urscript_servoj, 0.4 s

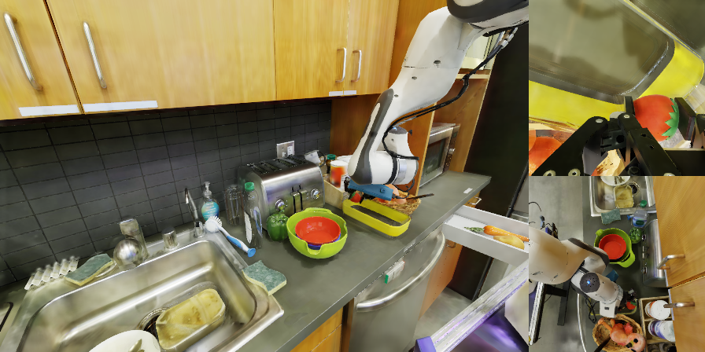R joints 2 23 -2 -146 27 198 24, 538 -76 220, 44 -15 -88, 73 63 26, 41. Camera -16 584 630, 85 -39 -35, -44 -90 -6
servoj([0.0299, 0.4095, -0.0297, -2.5513, 0.4703, 3.4645, 0.4254])
rq_move(135)

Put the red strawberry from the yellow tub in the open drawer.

servoj([-0.0874, 0.0905, 0.0335, -2.6683, 0.4097, 3.1782, 0.3443])
rq_move(252)
